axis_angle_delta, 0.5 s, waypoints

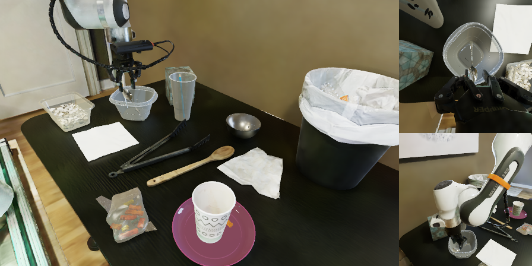R 499 358 102, -1 -10 -99, -100 2 1, 47. Camera 119 -489 498, 56 61 -56, 76 -65 5

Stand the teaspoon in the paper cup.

position: 0.4 0.7 -2.5; rotation: 0.76 -0.65 -0.09 1.2; gripper: 4.7
